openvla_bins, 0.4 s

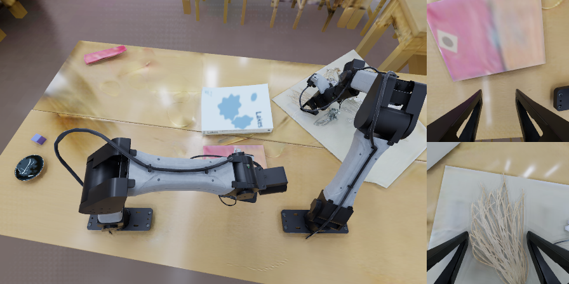R 411 -171 883, -34 6 94, 71 -63 30, 97. L 74 145 646, 6 26 96, 98 16 -11, 56. Camera 730, -1 -46 -89

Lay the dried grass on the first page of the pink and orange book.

128 129 128 127 128 128 224 131 133 132 131 122 116 120
